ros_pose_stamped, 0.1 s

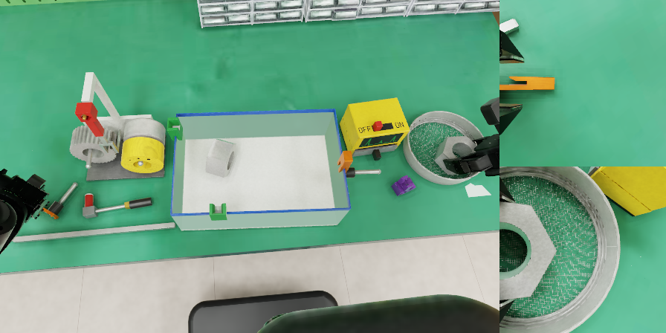R 508 -519 29, 44 23 -87, 47 -88 0, 86. L 477 546 68, 27 42 -86, 84 -54 0, 43. Camera 151 58 862, 41 -4 -91, -10 -99 0
right_pose: {position: {x: 0.5082, y: -0.5195, z: 0.0286}, orientation: {x: -0.938, y: -0.233, z: -0.248, w: 0.060}}
right_gripper: {position: 0.0861}
left_pose: {position: {x: 0.4765, y: 0.5464, z: 0.0681}, orientation: {x: -0.849, y: -0.461, z: -0.228, w: 0.125}}
left_gripper: {position: 0.0427}

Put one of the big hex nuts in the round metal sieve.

right_pose: {position: {x: 0.5082, y: -0.5169, z: 0.0271}, orientation: {x: -0.938, y: -0.234, z: -0.248, w: 0.063}}
right_gripper: {position: 0.0444}
left_pose: {position: {x: 0.4766, y: 0.5466, z: 0.0682}, orientation: {x: -0.849, y: -0.460, z: -0.228, w: 0.125}}
left_gripper: {position: 0.0436}
